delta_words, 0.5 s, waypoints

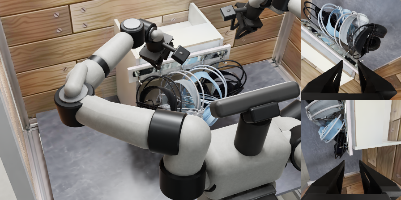R 295 790 1122, -34 93 17, -28 -27 92, 38. L 33 803 974, 18 95 24, -54 30 -79, 39. Camera 1235, 0 71 71, 100 0 0

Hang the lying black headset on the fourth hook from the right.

R right 3 down 2 tipaway 0 open 1 L right 1 down 3 near 2 tipnear 1 cw 1 open 1
